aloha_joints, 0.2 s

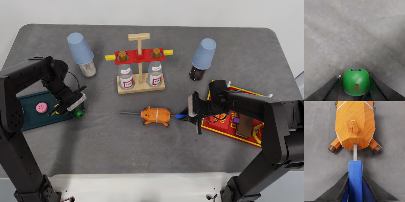R joints 5 102 50 -26 -44 -77, 300 -157 27, 4 70 -71, 100 -6 0, 16. L joints 1 118 81 -66 14 137, 320 264 21, -25 -26 -93, -73 69 0, 35. Camera -2 -12 747, 46 -3 -89, -1 -100 3
[0.022, 2.059, 1.412, -1.152, 0.251, 2.384, 0.38, 0.085, 1.781, 0.878, -0.461, -0.776, -1.351, 0.17]

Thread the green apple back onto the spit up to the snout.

[0.011, 2.045, 1.402, -1.141, 0.273, 2.331, 0.00, 0.085, 1.781, 0.878, -0.461, -0.776, -1.351, 0.00]
